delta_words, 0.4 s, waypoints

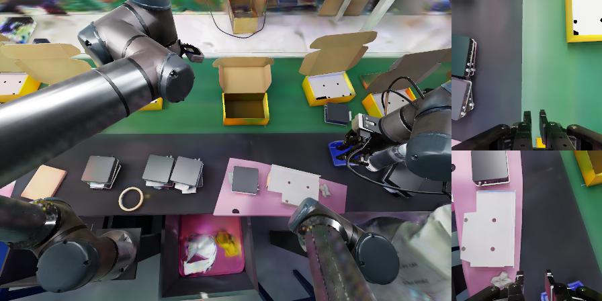R 383 552 222, -16 99 4, 24 0 97, 28. L -150 518 418, 0 100 1, -2 -1 100, 12. Camera 750, 1 92 38, 100 -1 0

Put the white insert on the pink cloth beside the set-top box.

R right 1 up 2 tipaway 0 close 1 L right 0 close 1
